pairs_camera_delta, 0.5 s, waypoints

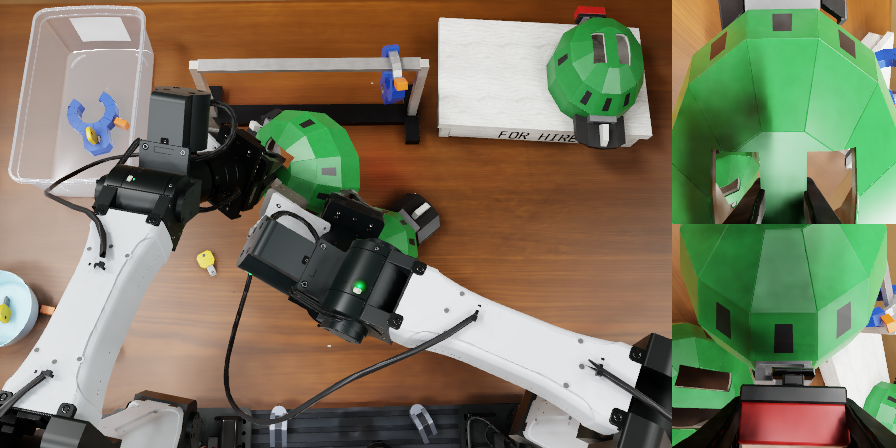R 9 -14 710, 5 -47 88, 39 -80 -45, 46. L -84 -78 757, 52 -19 83, 38 -82 -43, 18. Camera 894, 0 -31 -95

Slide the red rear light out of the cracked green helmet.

R: position x=-4 y=-1 z=-9 rotation rx=+0.5 ry=-1.6 rz=+0.0 grip=-46 | L: position x=+0 y=+6 z=+7 rotation rx=-1.0 ry=-0.8 rz=+0.2 grip=-18
